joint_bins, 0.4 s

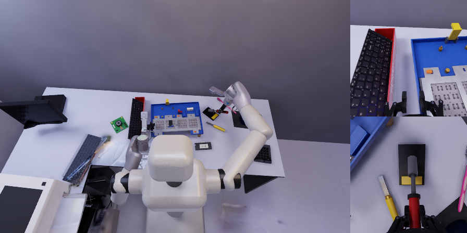R joints 91 42 -108 -56 46 50 55, 545 -349 119, 11 11 -99, 69 -73 0, 19. L joints 4 16 17 -123 -41 53 41, 463 169 114, 82 -2 -57, -1 -100 2, 23. Camera -182 1 1288, 51 -1 -86, -3 -100 0

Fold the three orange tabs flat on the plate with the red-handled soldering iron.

128 128 128 128 128 128 128 0 118 187 82 149 90 143 69 144
